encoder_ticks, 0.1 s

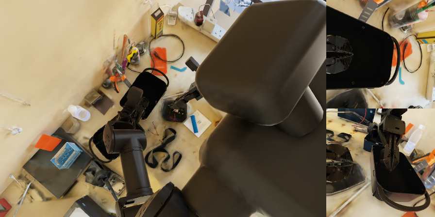R joints 14 -34 35 -92 -59 22 17, 214 -33 51, 31 77 -56, 23 -63 -74, 2. L joints -5 22 -38 -82 -14 21 -39, 340 17 20, 19 -60 -78, -96 -29 -1, 0. Camera 104 162 1063, 13 -16 -98, -76 -64 0
2209,1665,2446,1001,1375,2297,2237,2,1986,2294,1613,1109,1889,2283,1603,0

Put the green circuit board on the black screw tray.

2185,1687,2455,1068,1385,2283,2286,0,1987,2295,1612,1113,1888,2287,1603,0
